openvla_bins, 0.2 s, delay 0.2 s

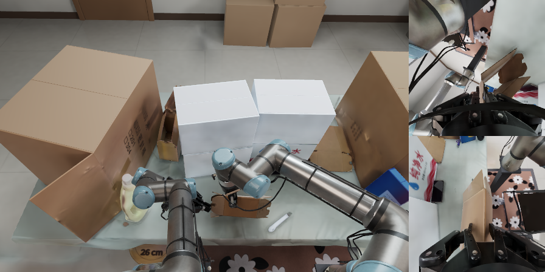R 124 260 1048, 21 62 76, -3 78 -63, 47. L 12 295 1049, 87 45 21, 2 -46 89, 15. Camera 1239, 0 -61 -80

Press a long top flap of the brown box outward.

128 121 119 128 128 128 46 128 128 128 128 128 128 158
